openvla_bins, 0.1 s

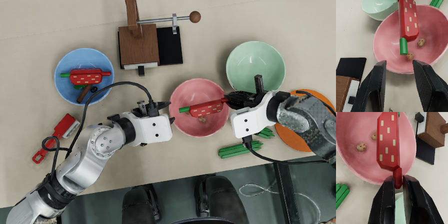R 131 -27 742, -65 -20 74, -22 -88 -43, 10. L 2 2 731, 72 -31 62, 23 95 20, 28. Camera 816, 0 -19 -98

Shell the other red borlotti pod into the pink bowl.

128 128 128 128 128 128 0 128 128 128 128 128 128 87
